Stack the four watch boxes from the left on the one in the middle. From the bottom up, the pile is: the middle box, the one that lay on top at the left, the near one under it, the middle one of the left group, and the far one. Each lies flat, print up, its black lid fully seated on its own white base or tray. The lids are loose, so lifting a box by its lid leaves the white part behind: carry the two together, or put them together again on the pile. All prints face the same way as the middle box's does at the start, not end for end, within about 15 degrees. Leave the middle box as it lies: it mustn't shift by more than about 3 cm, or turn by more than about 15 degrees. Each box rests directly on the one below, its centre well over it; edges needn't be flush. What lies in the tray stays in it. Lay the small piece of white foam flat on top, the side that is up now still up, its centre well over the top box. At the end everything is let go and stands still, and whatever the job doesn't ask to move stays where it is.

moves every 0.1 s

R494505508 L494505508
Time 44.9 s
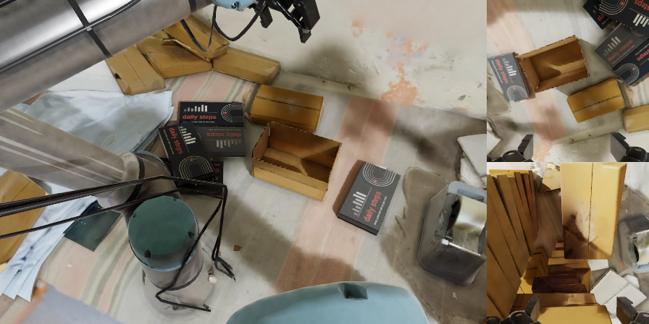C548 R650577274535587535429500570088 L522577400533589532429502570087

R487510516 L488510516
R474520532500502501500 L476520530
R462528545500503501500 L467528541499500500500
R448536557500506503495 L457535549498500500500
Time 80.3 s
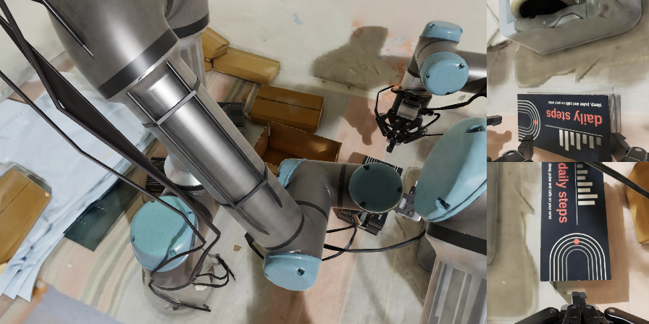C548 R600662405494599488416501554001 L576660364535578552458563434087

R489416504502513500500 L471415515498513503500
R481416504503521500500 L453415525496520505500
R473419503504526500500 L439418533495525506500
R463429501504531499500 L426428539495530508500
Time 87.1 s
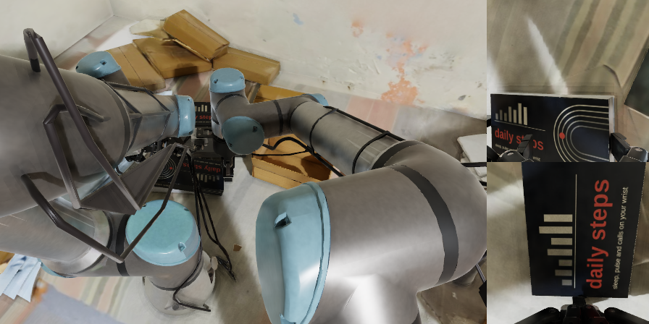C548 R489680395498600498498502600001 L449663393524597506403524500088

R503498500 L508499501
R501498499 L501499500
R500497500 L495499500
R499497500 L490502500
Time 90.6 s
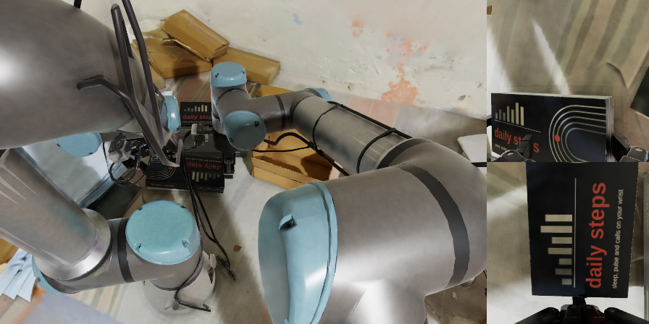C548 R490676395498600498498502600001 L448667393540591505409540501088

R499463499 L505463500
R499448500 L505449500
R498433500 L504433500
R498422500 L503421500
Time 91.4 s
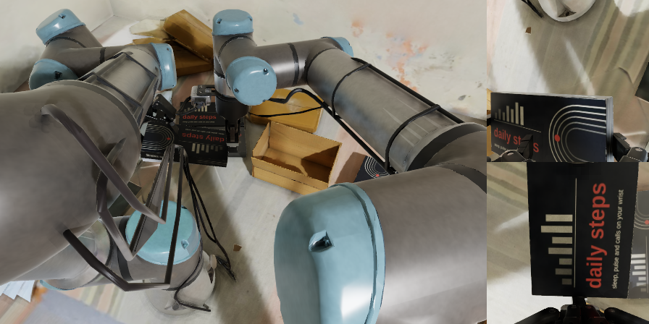C548 R494647392498600498501502600001 L452638393541591503409541503088

R519467484499509499500 L524469497499509497500
R516478484499509499500 L521478498499510498500
R514483485499509499500 L520483499499510498500
R513485485499509499500 L519485499499510498500
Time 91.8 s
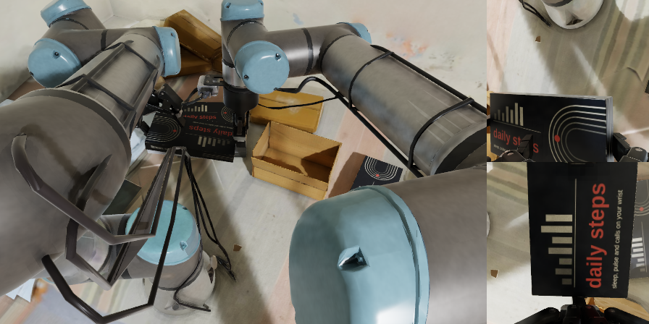C548 R498641389499600497508503600001 L456633392543590500410542509088

R512487486500509499500 L517487499500509498500
R511487486500510499500 L517487500500510498500
R511487485500511500500 L517487501500510498500
R510487485500511500500 L517486501499511498500
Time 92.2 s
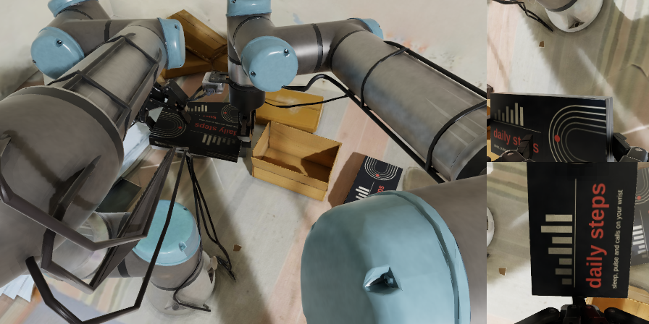C548 R502637385500600497517503599001 L461629392544590496412544517088

R510486484499512500500 L517486501499512498500
R510486484499512500500 L517487501499513498500
R507489487499510500500 L514489501499510499500
R509486482500514503500 L518486502499514499500
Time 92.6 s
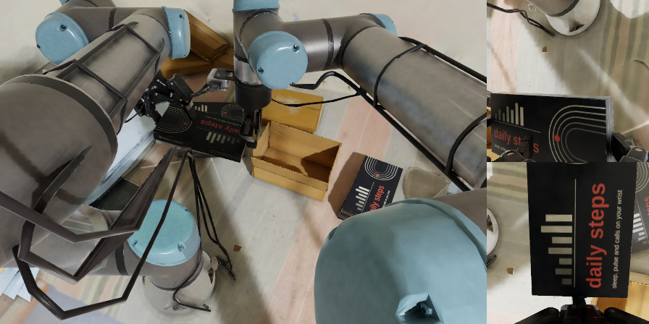C548 R505634382500600496526504596001 L464626392544589491414545525088

R511482477501519505500 L523483503499519498500
R511479472502523508500 L527480504498523498500
R511477470504526510500 L530478505498526498500
R509480472505526511500 L529480504498526498500
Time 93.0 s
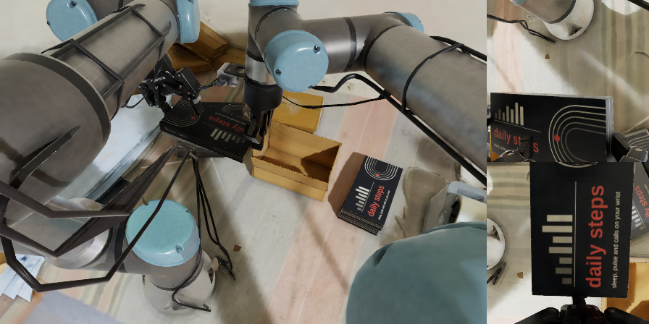C548 R508629375494600498542504590001 L470622393543589482420546539088

R507483474505525511500 L527483504498524499500
R505487478505522510500 L524487503499521499500
R503490479506522510500 L523490503499521499500
R502493480507522510500 L523493503499521499500
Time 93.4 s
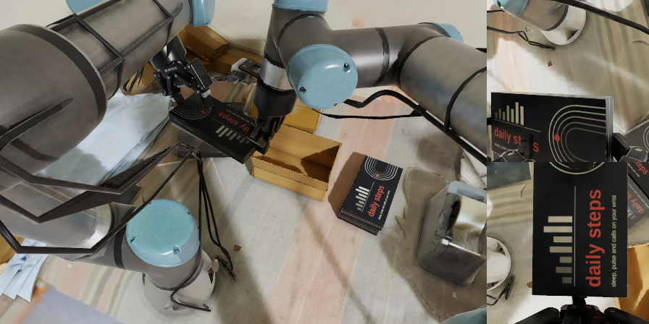C548 R509626369486599505559504581001 L476619394539588474430547553088

R501495483506519509500 L520495502499518499500
R500496483507519509500 L521496502499519499500
R499497483507520509500 L521497502498520500500
R498498486507518508500 L519498501498518500500
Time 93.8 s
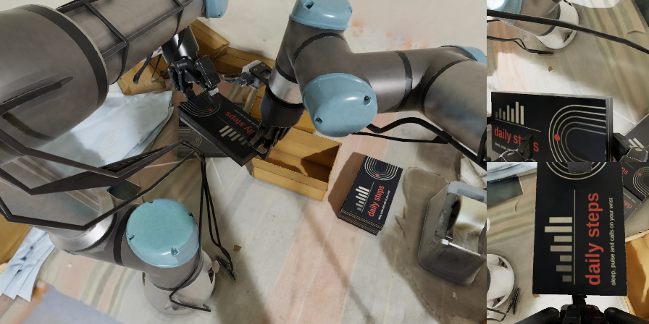C548 R509625365480597513571505570001 L481618394535588467439548563088

R497498486507519507500 L520499501498519500500
R496498486508520507500 L521499501498520500500
R496498488507518506500 L519499501499518500500
R495499488508519506500 L520499501499519500500
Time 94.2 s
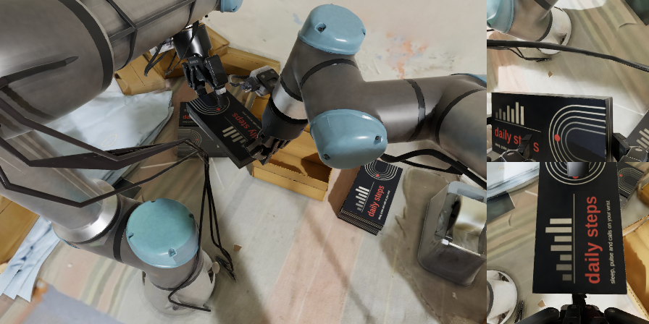C548 R509624362478595522581505558001 L485618395529587461450549572088

R494499488508520506500 L521500500499520500500
R494499489508518505500 L519500500499518500500
R494499489508520505500 L521500499498519500500
R493499490508521504500 L522500499498520500500
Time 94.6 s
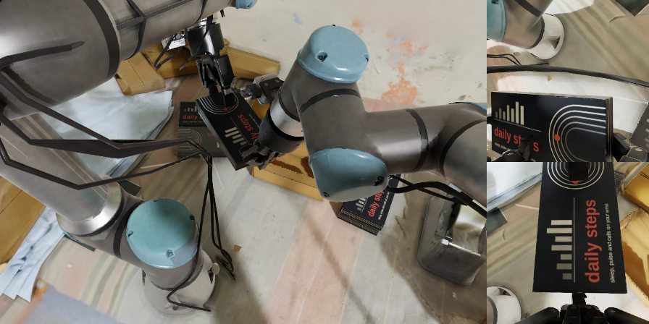C548 R508624358478592532589505545001 L490618395523587456462549578088

R493499491507519504500 L520500499498518500500
R492499492507520503500 L521500499498520500500
R492498492507521503500 L521500498499521500500
R492498493507519502500 L520500498499519500500
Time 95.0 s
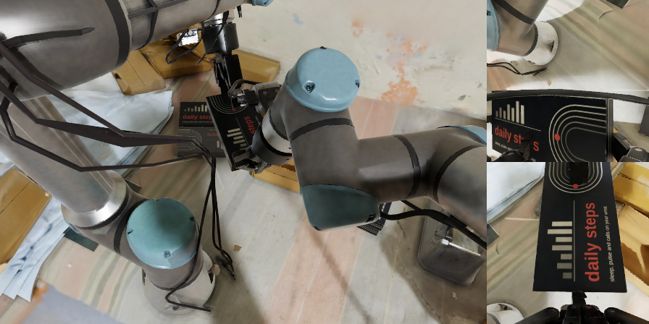C548 R506624356482590540595506529001 L495618395515587453475550583088

R491498494507521502500 L521500497499520500500
R491499495507521502500 L521500497499521500500
R491499496506520501500 L520500497499520500500
R491499497505521501500 L521499496499521500500
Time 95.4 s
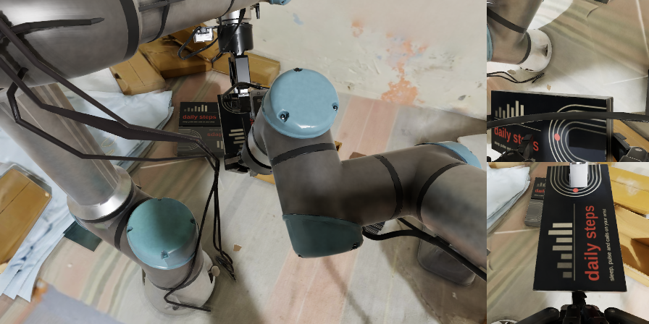C548 R504624354489587547599506513001 L500618395507586450489550586088

R490499497505522501500 L521499496499521500500
R491501498504521500500 L520499496499520500500
R490501499503521500500 L521500495499521500500
R490500500503521500500 L521500495500521501500
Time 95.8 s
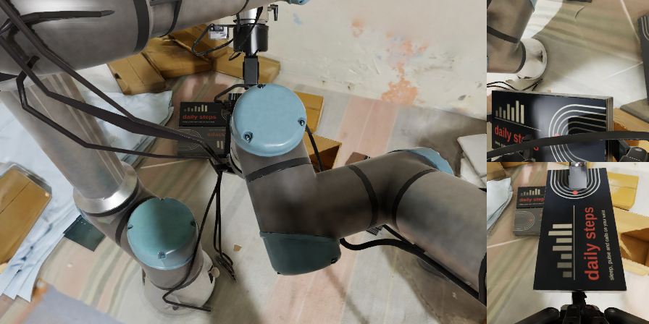C548 R502624353496586551600506498001 L504618394500586449502551586088

R490499501502521500500 L520500495500521501500
R493500502501516500500 L515500495500516501500
R493500503501515500500 L514500495500515500500
R494500503501514500500 L513500495500514500500
